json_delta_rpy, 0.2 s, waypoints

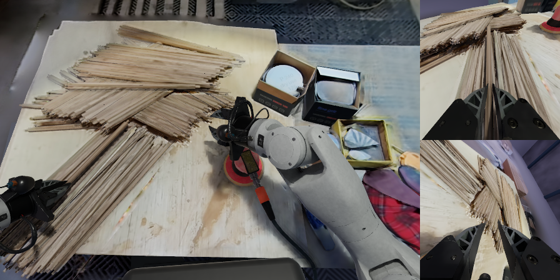R 422 -25 155, 54 59 -60, 81 -14 58, 31. L 307 373 65, 53 -44 -72, -65 -76 -1, 12. Camera 102 -2 789, 39 -2 -92, -6 -100 0

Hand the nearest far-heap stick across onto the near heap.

{"right": {"position": {"x": -25.8, "y": -52.1, "z": -1.3}, "rotation": {"roll": 5.6, "pitch": 6.0, "yaw": -11.2}, "grip": 0.41}, "left": {"position": {"x": -1.6, "y": 0.3, "z": -19.5}, "rotation": {"roll": -0.3, "pitch": -0.1, "yaw": 0.1}, "grip": 0.00}}
